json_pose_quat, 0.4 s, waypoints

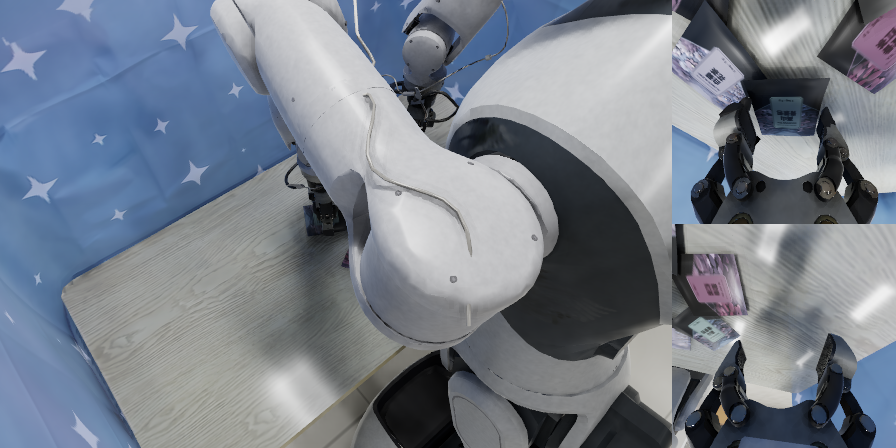R 393 -196 77, -1 0 -100, 51 -86 0, 92. L 377 63 31, 0 -7 -100, -86 50 -3, 73. Camera -101 425 833, 45 -37 -81, -63 -78 0
{"right": {"position": [0.393, -0.196, 0.077], "rotation": [0.001, 0.965, 0.262, -0.003], "gripper": 0.092}, "left": {"position": [0.377, 0.063, 0.031], "rotation": [0.016, 0.497, -0.867, 0.029], "gripper": 0.073}}

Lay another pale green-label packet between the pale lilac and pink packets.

{"right": {"position": [0.392, -0.196, 0.078], "rotation": [0.001, 0.965, 0.261, -0.003]}, "left": {"position": [0.376, 0.061, 0.017], "rotation": [0.017, 0.497, -0.867, 0.030], "gripper": 0.092}}
